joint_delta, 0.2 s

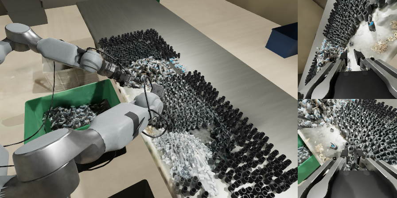R joints 40 75 -97 56 110 -26 -14, 754 31 79, 46 46 -76, 71 -71 0, 21. L joints -26 -40 69 -89 -50 39 3, 713 220 79, 73 -11 -68, -62 -53 -58, 20. Camera 447 -501 765, 29 63 -72, 91 -42 0

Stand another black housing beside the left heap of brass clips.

R500500500500500501499479 L481523544544436426527498
